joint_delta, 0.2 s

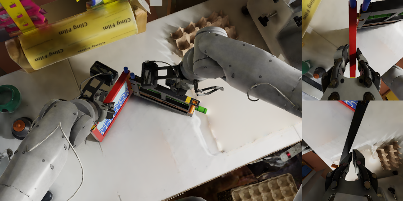R joints 57 -58 -53 -87 30 -32 55, 480 -186 156, 12 26 -96, 91 -43 0, 0. L joints 126 79 -127 -89 -47 -10 -29, 509 10 153, 33 -40 -86, -79 -62 -1, 19. Camera 200 2 1063, 28 -12 -95, -39 -92 0

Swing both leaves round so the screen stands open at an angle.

R496495503502502504498500 L503504499507496503497485
